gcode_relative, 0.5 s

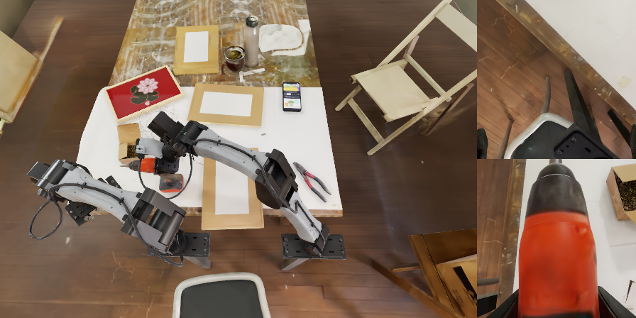R 221 287 179, -5 63 -77, 100 5 -1, 47. L 87 431 179, 9 9 -99, 70 -71 0, 98. Camera -148 2 933, 46 3 -89, 2 -100 -2

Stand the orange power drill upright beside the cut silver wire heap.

T1 G91 G1 X0.0 Y-7.2 Z-32.5 A-4.5 B0.9 C-0.8 S8.2
T2 G91 G1 X0.0 Y0.0 Z0.0 A0.0 B0.0 C0.0 S98.2
